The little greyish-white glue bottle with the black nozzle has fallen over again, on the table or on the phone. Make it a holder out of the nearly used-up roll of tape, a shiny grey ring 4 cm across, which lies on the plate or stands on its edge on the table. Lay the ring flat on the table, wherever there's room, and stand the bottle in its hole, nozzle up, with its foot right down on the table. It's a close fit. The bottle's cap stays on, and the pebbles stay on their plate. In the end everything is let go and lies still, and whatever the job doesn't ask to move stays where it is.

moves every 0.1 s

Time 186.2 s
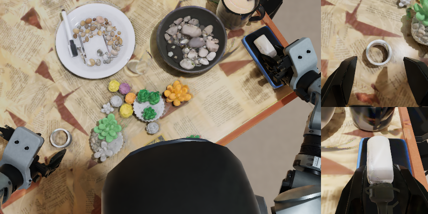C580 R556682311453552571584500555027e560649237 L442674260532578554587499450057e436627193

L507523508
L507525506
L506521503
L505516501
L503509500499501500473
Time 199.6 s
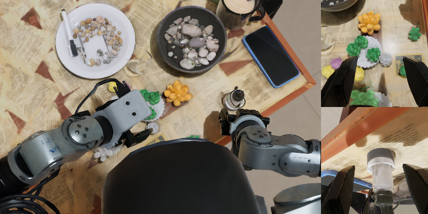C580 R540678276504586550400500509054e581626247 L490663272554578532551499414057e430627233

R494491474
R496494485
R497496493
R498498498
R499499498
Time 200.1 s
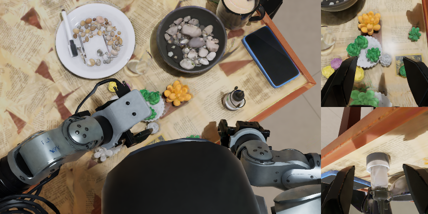C580 R539676272503586552400499508054e582627244 L490663272554578532551499414057e430627233

R499500498
R499500498
R499500498
hold
hold
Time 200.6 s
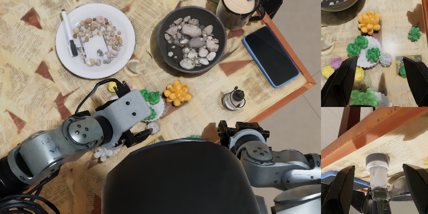C580 R539676271503586551400499508054e582627244 L490663272554578532551499414057e430627233

hold
hold
hold
hold
hold
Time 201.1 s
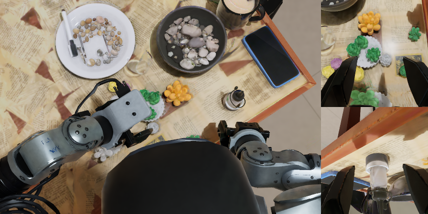C580 R539676271503586551400499508054e582627244 L490663272554578532551499414057e430627233

hold
hold
hold
hold
hold
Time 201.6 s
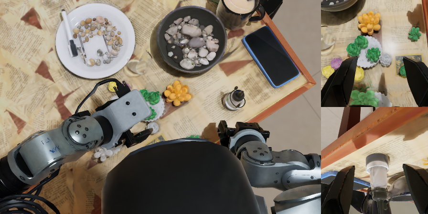C580 R539676271503586551400499508054e582627244 L490663272554578532551499414057e430627233

done
